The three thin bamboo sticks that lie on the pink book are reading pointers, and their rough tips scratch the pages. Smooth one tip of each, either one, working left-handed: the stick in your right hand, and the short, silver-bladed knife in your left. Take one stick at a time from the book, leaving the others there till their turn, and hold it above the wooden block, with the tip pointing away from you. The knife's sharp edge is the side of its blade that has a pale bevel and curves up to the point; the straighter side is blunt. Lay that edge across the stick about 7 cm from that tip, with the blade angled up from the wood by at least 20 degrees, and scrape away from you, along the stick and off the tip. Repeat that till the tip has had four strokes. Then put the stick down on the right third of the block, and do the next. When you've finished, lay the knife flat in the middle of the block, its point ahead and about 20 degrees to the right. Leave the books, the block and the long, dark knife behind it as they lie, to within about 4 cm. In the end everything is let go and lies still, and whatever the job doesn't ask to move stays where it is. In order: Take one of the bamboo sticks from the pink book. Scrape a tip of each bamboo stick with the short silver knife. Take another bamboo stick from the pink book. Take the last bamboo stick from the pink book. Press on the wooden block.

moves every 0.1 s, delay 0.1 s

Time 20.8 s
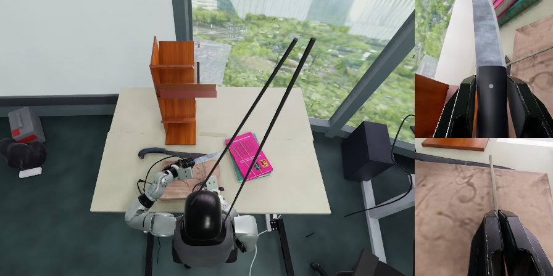C559 R503779359478539590597501523002e545774287 L488761371569538562518574435027e430759308

R498508500
R499508501
R499508500501501500498
R498508500
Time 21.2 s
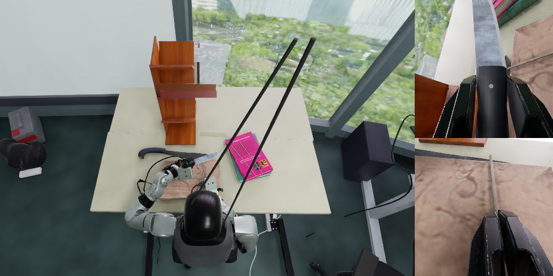C559 R503782359479539590598500522002e545774286 L488761370569538562518574435027e430759308

R498506500501501500498
R499503500
hold
hold
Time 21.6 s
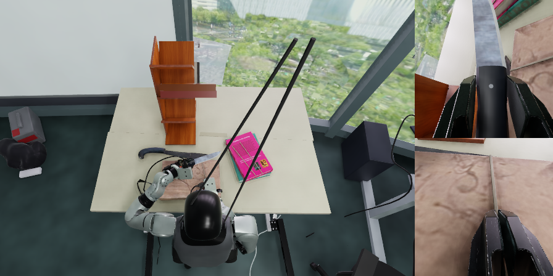C559 R502783359480538590598500521002e545774285 L488761370569538562518574435027e430759308

hold
hold
R500500500501500500514
R500500500500500500511
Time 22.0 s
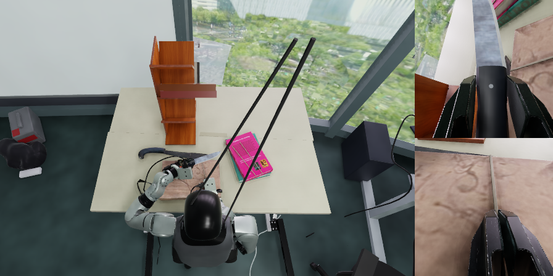C559 R502784359480538590598500521004e545774285 L488761370569538562518574435027e430759308

R500500500500500500507
hold
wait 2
R498486506
R497473512
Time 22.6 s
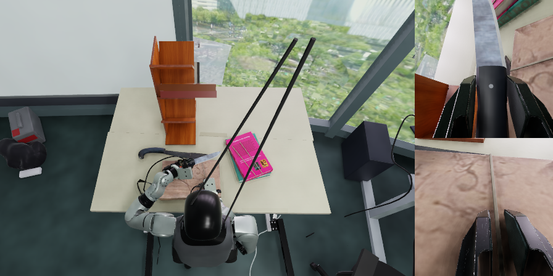C559 R502783359480538590598500521013e545774286 L488761370569538562518574435027e430759308

R511472516500498501505
R527483515499496500505
R535490515499495499500
R535488517500495500500
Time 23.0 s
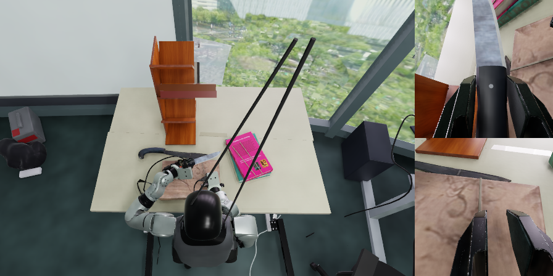C559 R507776364478538590597499524017e546774291 L488761370569538562518574435027e430759308

R536488518500495501500
R535488517499496501500
R536492518499496501506
R538497519499495501506
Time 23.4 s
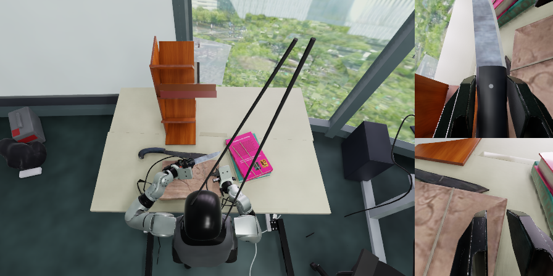C559 R518772369472538588595499531018e554771295 L488761370569538562518574435027e430759308

R540499520500496501500
R539496521501496502500
R540495522501496502500
R540495522501496501500
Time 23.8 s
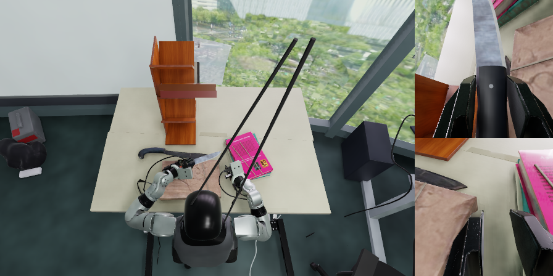C559 R531774373466541585592499538023e564767297 L488761370569538562518574435027e430759308

R541494522501497501506
R543494522502497501506
R543493522502497501500
R541494521502498500500
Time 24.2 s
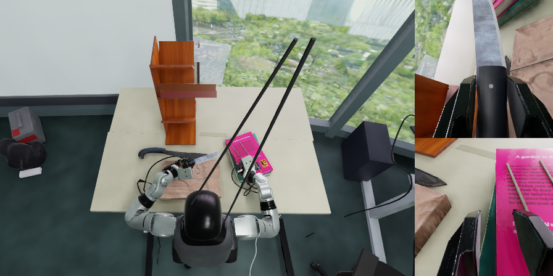C559 R542774379459542581589501545028e570761300 L488761370569538562518574435027e430759308

R537494518502498500500
R532495515
R527496513502499500500
R522494511
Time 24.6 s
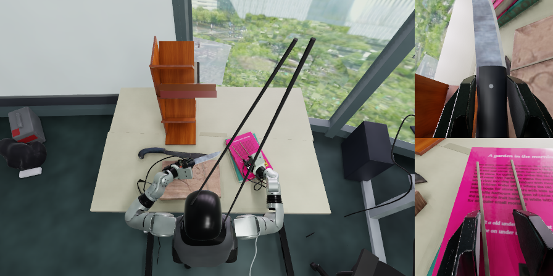C559 R552775383455542579587502549028e572757304 L488761370569538562518574435027e430759308

R517497508503501499500
R512499506503502499500
R509499506503502500500
R508500505503502500500
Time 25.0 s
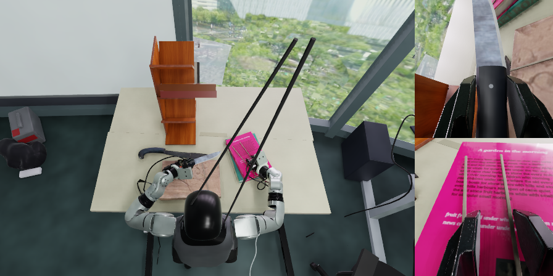C559 R556777384454542578586501550028e573756306 L488761370569538562518574435027e430759308

R508499505503502500500
R508501505
R508501504
R508501503
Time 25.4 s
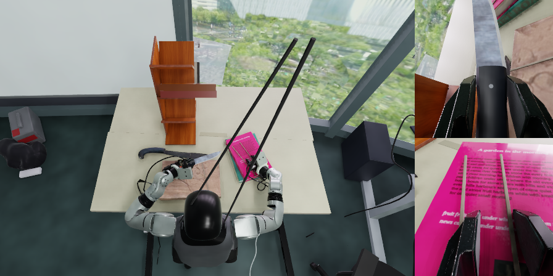C559 R555778385453540579586500551028e572757306 L488761370569538562518574435027e430759308

R508501502
R508500502
R508500502
R508500502
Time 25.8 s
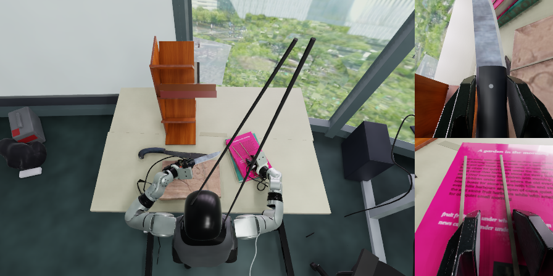C559 R555778385453539579586500551028e572757306 L488761370569538562518574435027e430759308

R508500502
R507500502
R506500501
R504500500
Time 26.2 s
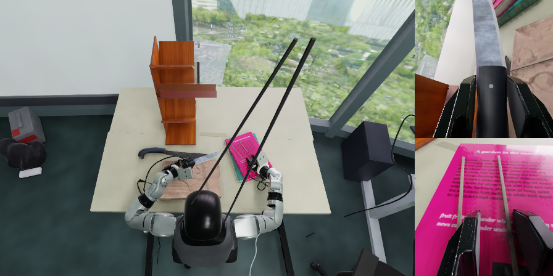C559 R556778385454539580586500550028e572757306 L488761370569538562518574435027e430759308

R502500500
hold
hold
hold
R500500500500499500471
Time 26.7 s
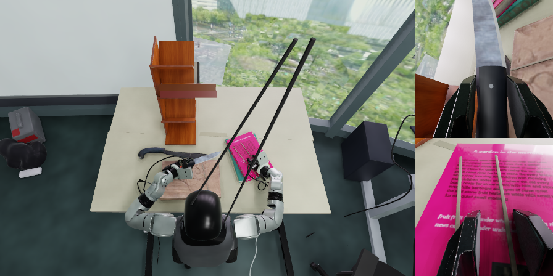C559 R557778386455540580587500549028e572757306 L488761370569538562518574435027e430759308

R500500500500499500471
R497500499500498501485
R494500498
R494500499
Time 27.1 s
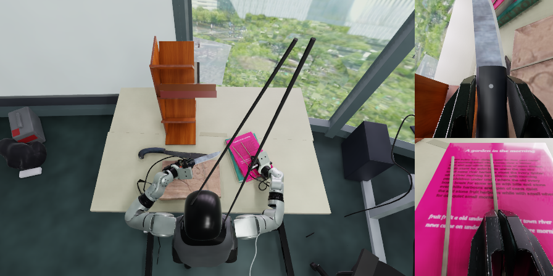C559 R559778386457540581588499547002e572756306 L488761370569538562518574435027e430759308

R495500499
R487489494
R479478489
R482477490
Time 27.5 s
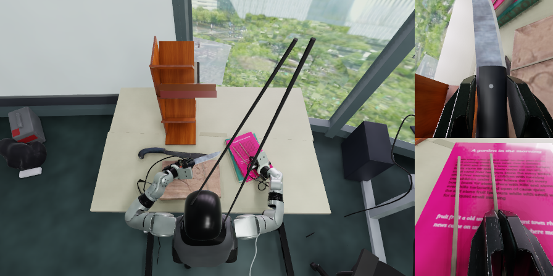C559 R556778384455542579587500549002e572757305 L488761370569538562518574435027e430759308

R479477491503503500498
R474481489504506500498
R472484487504505501498
R471485487504505500498 L504503498500502500490
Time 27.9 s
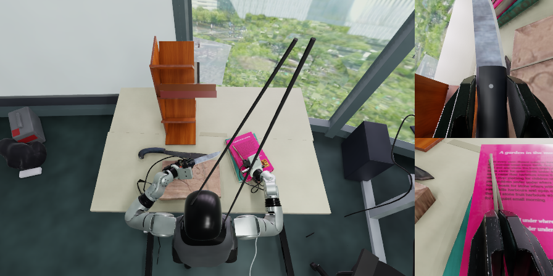C559 R547775379457543579588501547002e572759300 L488761370569538562518574435027e430759308

R471487486504506500498 L508506496499503500490
R469490484503506500498 L511508495499504500490
R468491483503506500498 L512508495500504500490
R466493482503506499498 L513508495500504499490
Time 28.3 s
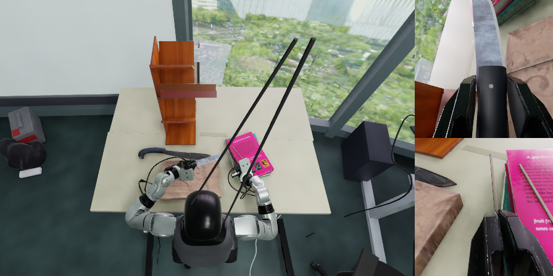C559 R536773374462542582591502541002e567764297 L490763369571540559515572433027e430760309

R467495482503505499498 L512507495500503499490
R467495482502505499498 L512507495500503499490
R467496482502505499498 L512507495500503500490
R469496482502505499498 L512507495500504499490
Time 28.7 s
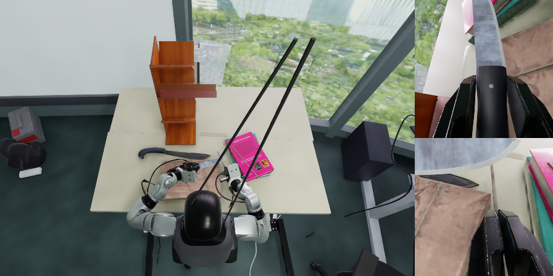C559 R523772368467541585593502536002e559769295 L494765367573540556513572432027e431761309

R480496488502503499498 L509505497
R484497491502503499498 L507504497
R486497492502503499498 L507503497501502500490
R484496491502503500498 L507503497
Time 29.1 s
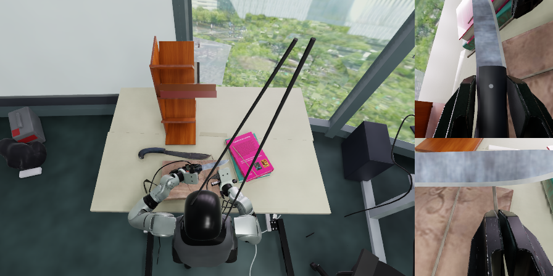C559 R515772363470541586595501532002e553772294 L496767366575540554511572431027e432762309

R487496493502502499498 L507502497
R489496494 L505501498500501499490
R491497495502502500498 L504501499
R492496496 L504501499
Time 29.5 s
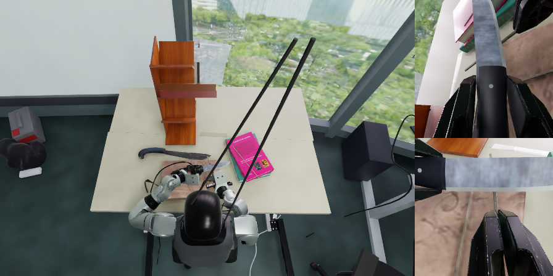C559 R511772361472542586595500531002e549773293 L498768365575540552510572431027e433762309

R492496496e500500501 L505501498500502499490
R492494497502502501498e501500503 L505500498
R491494496 L504500499
R492495498 L504500499
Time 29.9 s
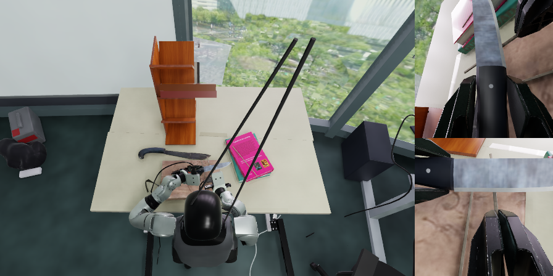C559 R510772360475541588596499528002e548773293 L499769365576540551509571431027e433763309

R495496499 L503499499
R497496500 L502499499
R497496500 L502499499
R498495500 L502498499
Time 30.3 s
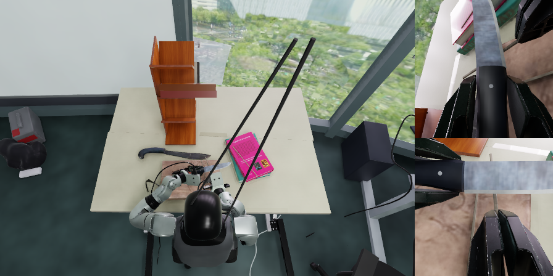C559 R509772359475541587596499528002e548774293 L499769365576540551509571430027e433763309

R498496501
R498496500
R498497500
hold
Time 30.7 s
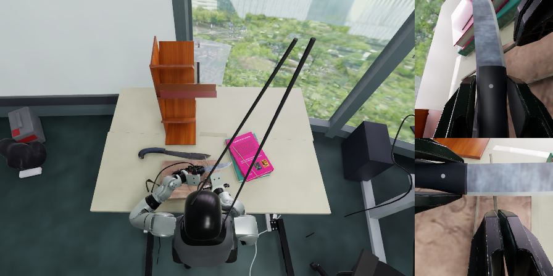C559 R508772359475540588596500528002e548774293 L499769365576539551509572431027e433763309

hold
hold
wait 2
L496508507500498501490
L492515513501497502490
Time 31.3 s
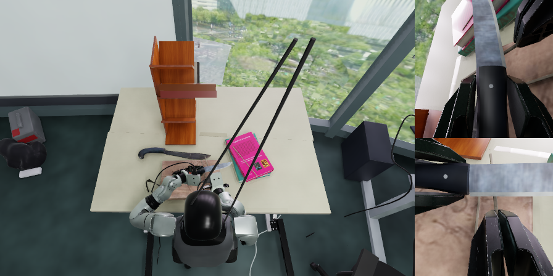C559 R508771359474540588596500528002e548774293 L499769365576539551510572431027e434763309

L489514521500492502490
L488508524500489501490
L486507527498485501490
L485506528498484501490
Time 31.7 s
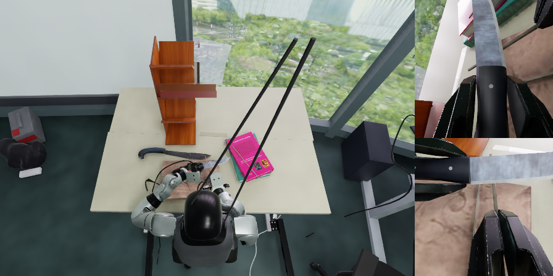C559 R508772359475541588596499527002e548774293 L497771371572538558515573433027e435764311

R500498501 L485506528498484502490
L485506528498484502490
L486505527498484502490
L486505527499484501490
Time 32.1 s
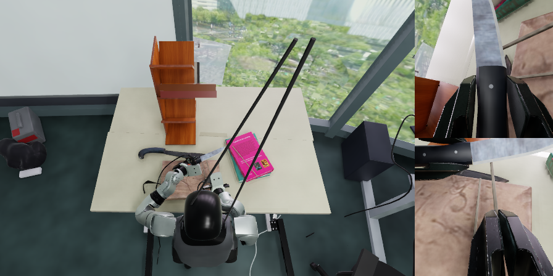C559 R508772359475540588596500528002e548774293 L494772380561539569527572436027e439765314

L489491519499489502490
L492476512500495501490
R500502499 L502475490500505501490
R500502499 L507485473500513500490
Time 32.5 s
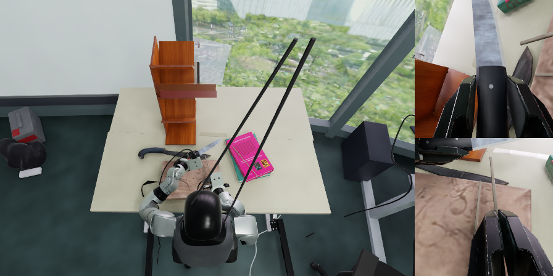C559 R508771360475539588596500528002e548774293 L492768386552540575532572439027e441764318

R500502499 L508494475500512500490
R500502499 L511496473501514500490
L513497469501516500490
L512499470500514500490
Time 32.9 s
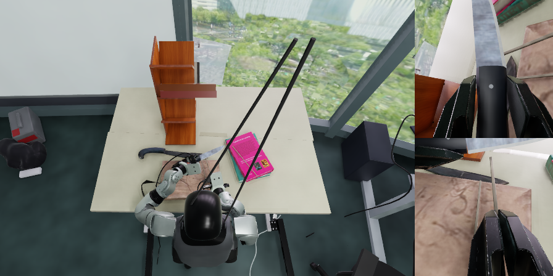C559 R508771359475540588596500528002e548774293 L494767377562541567523572434027e437763315

L512503473501515499490
L512509474501516500490
L506516486500511500490
L501517500500505500490
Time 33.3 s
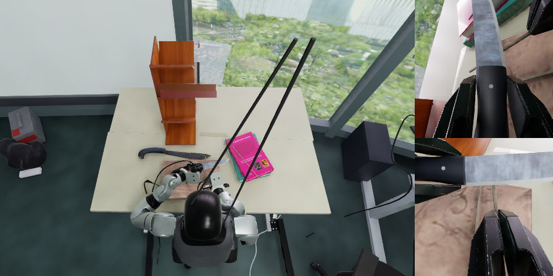C559 R508771359474540588596500528002e548774293 L498769367573540555512572432027e434764310

L495513514499496500490
L491508521499490500490
R500498501 L488506526499485501490
R499498501 L486505528499484501490
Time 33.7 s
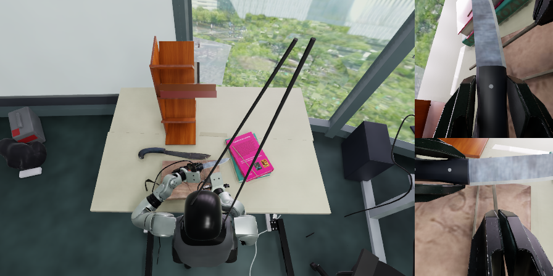C559 R508772359475541588596499527002e548774293 L497772371572539558515572433027e436764310

R499498501 L486505528499484501490
L486505528499484501490
L487505527498485502490
L486505527498485502490
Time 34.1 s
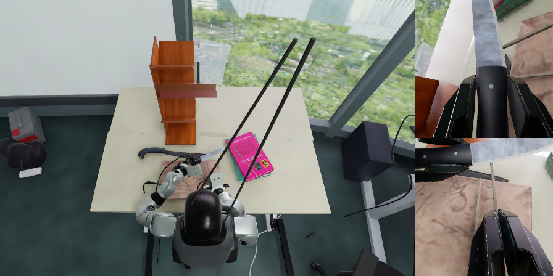C559 R508772359475541588596500528002e548774293 L494772380561539570527572436027e439766314

L489491519499489502490
L492476512500494501490
L502474490501505501490
L507483473500513500490
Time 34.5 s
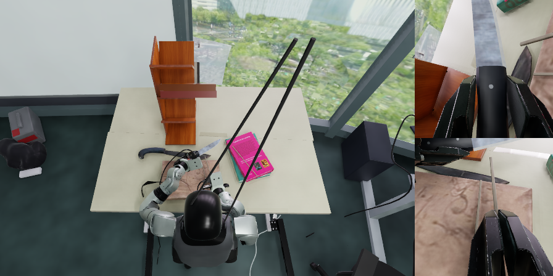C559 R508771359474540588596500528002e548774293 L492769386552540575532572439027e441765318

L508493475500512500490
L512495473501514499490
L513497469501516500490
L512499470500515500490
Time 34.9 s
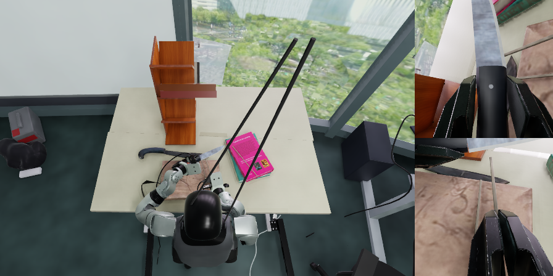C559 R508771359474540588596500528002e548774293 L494767377562541567523572435027e438764315

L512503473501515500490
L512510474500516500490
L506516486500511500490
L501518500500505500490
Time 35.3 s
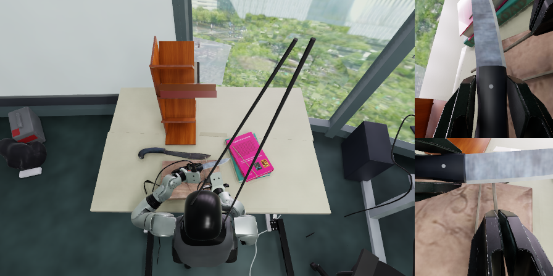C559 R508771359474540588596500528002e548774293 L498769367573540555512572432027e435764310

L495514514500496500490
L492508520500490500490
L488506525499486501490
L486505527498484501490
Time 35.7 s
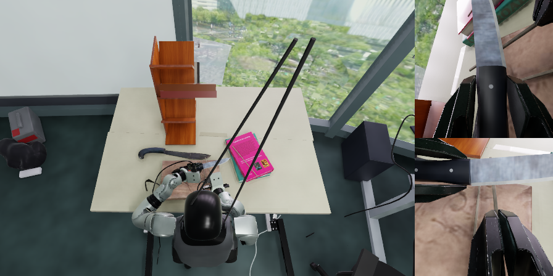C559 R508772359475541588596499528002e548774293 L497772371572538558515573433027e436765310

L486506528498484501490
L486506528498484501490
L486506528498484502490
L486506527498484502490
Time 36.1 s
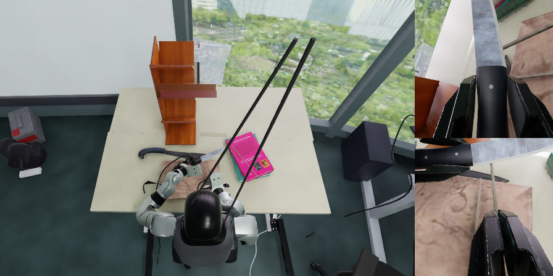C559 R508772359475540588596500528002e548774293 L494772380561538570527572436027e440766313

L489492519498489502490
L492476511500495501490
L501474490501506501490
L507483473501513500490
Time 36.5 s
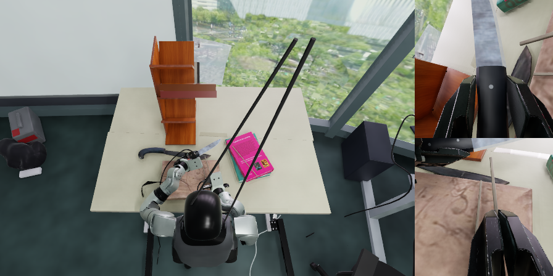C559 R508771359474540588596500528002e548774293 L492769386552541575532572439027e442765317

L509493475500512500490
L513495473500514500490
L513497468500516500490
L511499469500515500490
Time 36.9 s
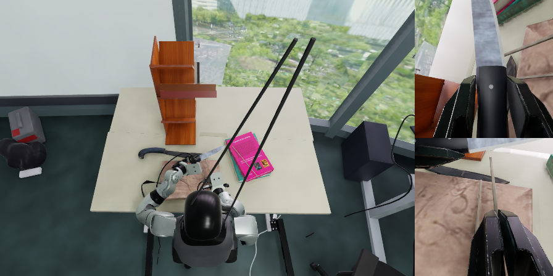C559 R508771359474540588596500528002e548774293 L494767377562541567523572434027e438764314

L512503473501515499490
L512508475501516500490
L507516486501511500490
L501518500500504500490
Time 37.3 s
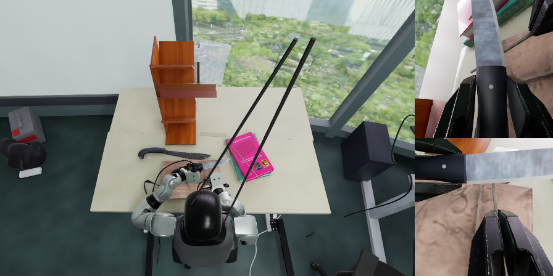C559 R508771359474540588596500528002e548774293 L498769367573540555512572432027e435764310

L495514514500496500490
L491508521500490500490
L488506526499486501490
R500497500 L487505527498485501490
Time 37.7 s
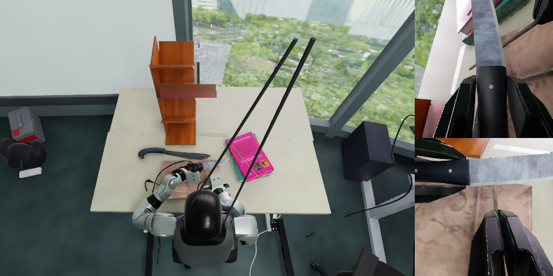C559 R508772359475541588596499528002e548774293 L497772371571539558516573433027e436765310

R500498500 L487505527498485501490
R500498500 L487505527499484501490
L487506527499484502490
L486506527499484502490
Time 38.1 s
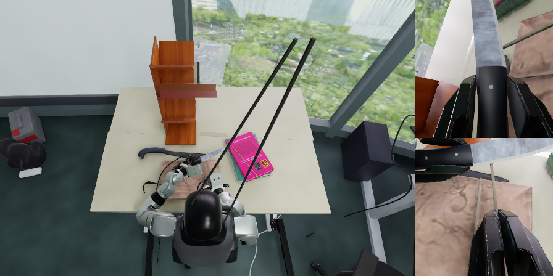C559 R508772359475541588596500528002e548774293 L494772380561538570527572436027e440766313

L489492519498489502490
L492476511499495501490
R501502500 L495469491500504501490
R501502500 L493475477500509500490
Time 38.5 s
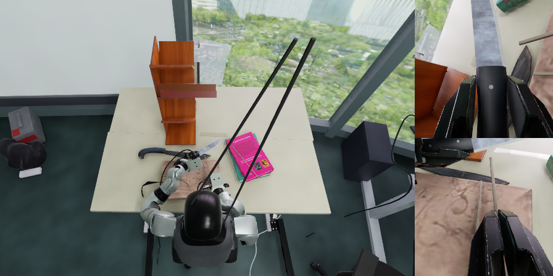C559 R508771359474539588596500528002e548774293 L491769386552541575532572439027e442766317

R501502500 L495482470500511500490
L499486479501509499490
L500489482501508499490
L498493483500507500490
